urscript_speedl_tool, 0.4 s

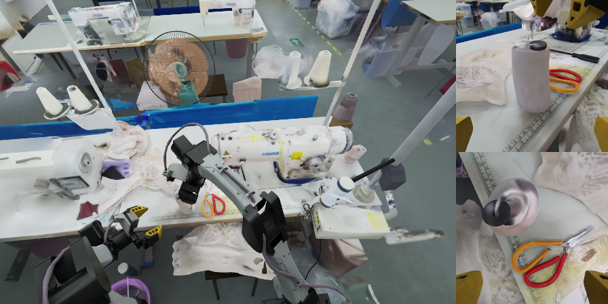R -141 711 424, -24 96 13, 26 -6 96, 76. L -285 765 333, 71 12 69, 70 -2 -72, 90. Camera 871, -1 77 64, 100 2 0

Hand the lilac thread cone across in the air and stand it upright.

speedl(in_tool([-0.005, 0.000, -0.003, 0.00, 0.00, 0.02]), a=5) # right
rq_move(50) # right
speedl(in_tool([0.000, 0.000, 0.000, 0.00, 0.00, 0.00]), a=5) # left
rq_move(12) # left
